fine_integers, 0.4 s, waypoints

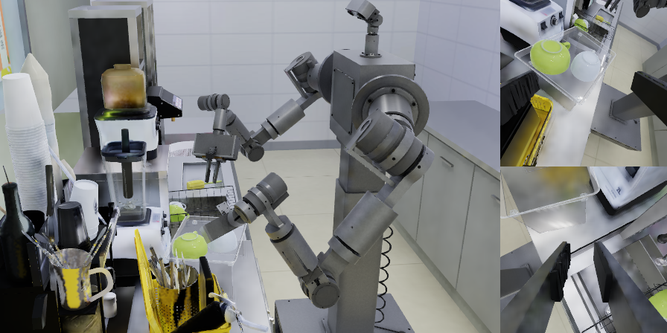R 470 -108 477, 19 47 -86, 89 -46 -5, 23. L 442 371 526, 11 -84 -52, -89 -31 32, 95. Camera 507 1716 1192, -9 -93 -34, -100 10 0
47012,-10815,47747,-23668,-14241,-6017,2271,44153,37126,52594,19189,-11222,7564,9497

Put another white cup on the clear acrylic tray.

46744,-26277,45258,-26433,-12380,-4047,2238,44156,37129,52595,19185,-11221,7554,9578
